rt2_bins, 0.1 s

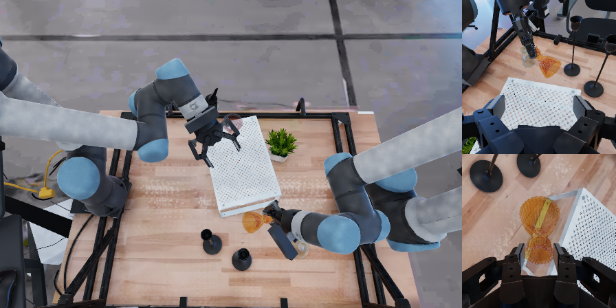R -106 -123 186, 31 40 -86, 67 55 49, 36. L 50 17 287, -58 -48 -66, -50 85 -18, 85. Camera -283 -15 1031, 42 2 -91, 1 -100 -1

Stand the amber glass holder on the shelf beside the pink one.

0 127 132 137 151 140 103 255 122 129 129 124 141 133 0
